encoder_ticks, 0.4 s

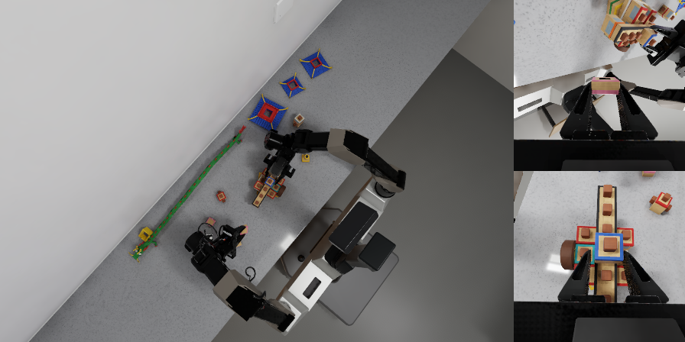R joints 26 130 -103 37 41 -66, 367 -21 112, -13 75 -65, 99 17 1, 43. L joints -2 115 -90 69 -53 -22, 315 203 170, -10 -75 -65, 47 -61 63, 31. Camera 294 142 1303, 11 -12 -99, -75 -67 0
2346,3523,880,2467,2515,1300,43,2023,3352,1026,2830,1449,1797,31

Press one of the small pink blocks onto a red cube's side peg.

2340,3517,861,2497,2517,1293,45,2023,3352,1026,2830,1449,1797,0
